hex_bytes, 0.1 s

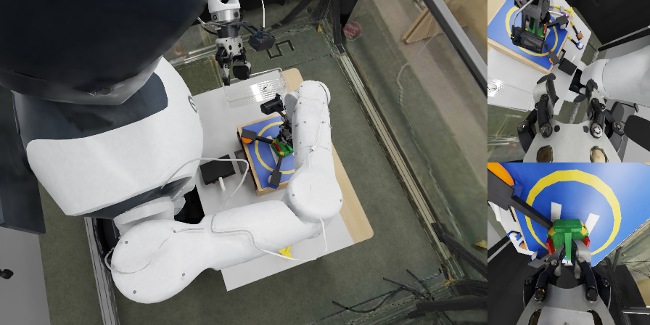R 144 887 319, -10 99 -10, 85 14 50, 10. L -27 694 442, 14 67 -73, -61 -52 -60, 55. Camera 1072, 0 96 27, 100 0 0

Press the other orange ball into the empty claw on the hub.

800800800800800800FFF800800800800800800888
